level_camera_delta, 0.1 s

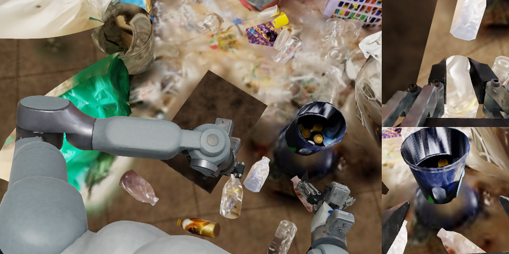R 374 963 148, 26 59 76, 95 -1 -32, 101. L 132 1020 156, 31 95 -8, 92 -32 -24, 24. Camera 1189, 0 96 29, 100 0 0

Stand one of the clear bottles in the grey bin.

L478458535506484494476
